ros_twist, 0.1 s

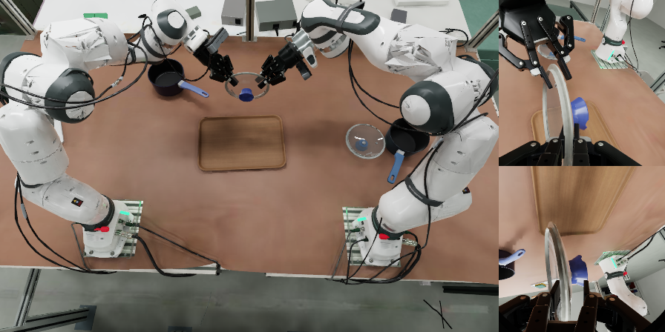R 463 -53 297, -37 72 -59, -93 -27 25, 33. L 466 44 292, -40 -70 -60, -92 33 23, 11. Camera -224 -22 1153, 38 0 -93, 2 -100 1

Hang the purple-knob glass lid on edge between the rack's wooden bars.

right_twist: {linear: {x: 0.036, y: -0.081, z: 0.056}, angular: {x: -0.01, y: -0.03, z: 0.04}}
right_gripper: {position: 0.045}
left_twist: {linear: {x: 0.039, y: 0.133, z: 0.051}, angular: {x: 0.09, y: 0.07, z: 0.16}}
left_gripper: {position: 0.000}
